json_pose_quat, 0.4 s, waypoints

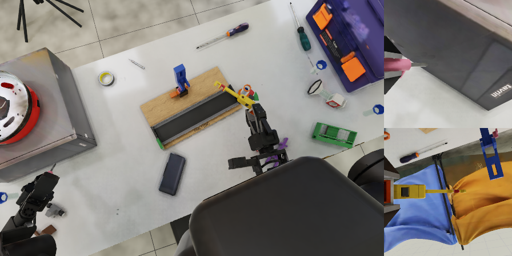R 260 -197 229, 99 -12 -4, 1 -23 97, 34. L 314 542 98, 59 5 -80, -66 -55 -52, 16. Camera 158 49 893, 18 -7 -98, -36 -93 0
{"right": {"position": [0.260, -0.197, 0.229], "rotation": [0.463, 0.592, 0.412, 0.515], "gripper": 0.034}, "left": {"position": [0.314, 0.542, 0.098], "rotation": [0.170, -0.840, 0.444, -0.264], "gripper": 0.016}}

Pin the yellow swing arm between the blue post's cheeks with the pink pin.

{"right": {"position": [0.283, -0.179, 0.220], "rotation": [0.305, 0.746, 0.302, 0.510], "gripper": 0.000}, "left": {"position": [0.324, 0.435, 0.137], "rotation": [0.033, -0.854, 0.452, -0.255], "gripper": 0.000}}
